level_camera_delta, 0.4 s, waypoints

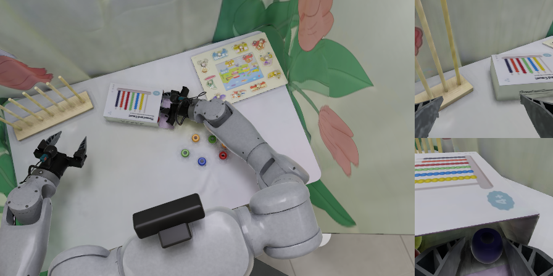R -170 1180 446, -84 41 36, 40 0 92, 36. L -409 1048 276, 19 46 87, 98 0 -21, 78. Camera 1195, 0 97 25, 100 0 0

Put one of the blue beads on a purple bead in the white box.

R595470461500500500499 L500500500
